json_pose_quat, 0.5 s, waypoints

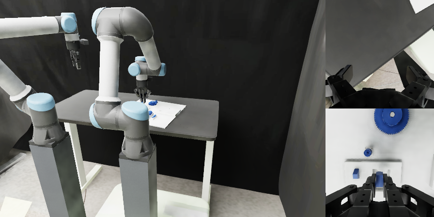R 510 -102 67, 0 0 -100, -18 -98 0, 11. L 330 253 326, 2 1 -100, -67 -74 -3, 85. Camera -807 -576 585, 90 22 -38, 24 -97 -1
{"right": {"position": [0.510, -0.102, 0.067], "rotation": [0.000, 0.996, -0.092, 0.000], "gripper": 0.011}, "left": {"position": [0.330, 0.253, 0.326], "rotation": [0.011, -0.934, 0.357, -0.008], "gripper": 0.085}}

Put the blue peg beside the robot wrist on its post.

{"right": {"position": [0.508, -0.093, 0.064], "rotation": [0.000, 0.995, -0.095, -0.001], "gripper": 0.000}}
